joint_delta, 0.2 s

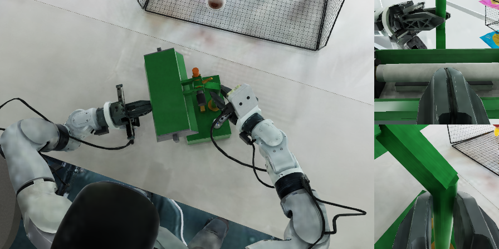R joints -68 -61 75 10 79 -9 23, 380 -43 144, 50 83 -26, 86 -52 0, 17. L joints -69 59 -125 11 75 78 38, 308 80 130, 49 -85 18, 86 50 1, 0. Camera 83 -81 889, 26 10 -96, 33 -95 -1

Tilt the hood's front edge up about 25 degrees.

R500500500500500500500485 L468494484487522487460500
